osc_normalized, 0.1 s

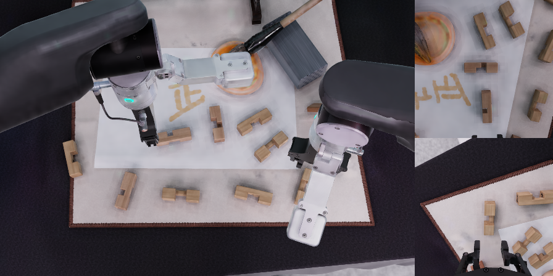R 350 -162 68, -1 -1 -100, 35 93 -1, 33. L 422 96 81, -1 0 -100, -99 -14 1, 31. Camera 143 -5 860, 31 1 -95, -3 -100 -2

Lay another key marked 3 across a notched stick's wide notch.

[0.000, 0.000, 0.000, 0.000, 0.000, 0.000, 0.09, -0.005, -0.002, -0.012, 0.002, 0.006, 0.002, 0.10]
